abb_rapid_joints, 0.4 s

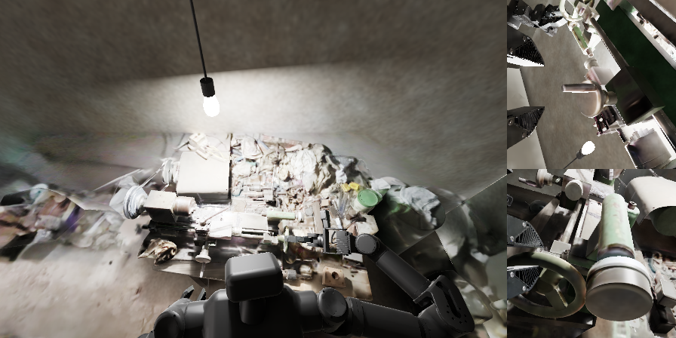R joints 95 -71 -88 -136 -137 43 -1, 297 -184 192, 31 77 -57, 17 -63 -76, 23. L joints 66 35 15 -108 111 67 -71, 120 227 158, 72 -53 45, 13 74 66, 51. Camera -47 -5 1161, 62 -3 -78, -6 -100 -1
T_ROB_R: MoveAbsJ [95.3,-71.4,-88.3,-136.1,-136.8,42.9,-1.3], vmax, fine, tool0;
T_ROB_R: g_MoveTo 22.6;
T_ROB_L: MoveAbsJ [65.9,35.3,15.2,-108.3,111.4,66.9,-70.8], vmax, fine, tool0;
T_ROB_L: g_MoveTo 51.0;

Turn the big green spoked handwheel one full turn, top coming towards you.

T_ROB_R: MoveAbsJ [95.0,-68.8,-86.6,-139.2,-130.1,40.6,2.6], vmax, fine, tool0;
T_ROB_R: g_MoveTo 14.7;
T_ROB_L: g_MoveTo 50.3;
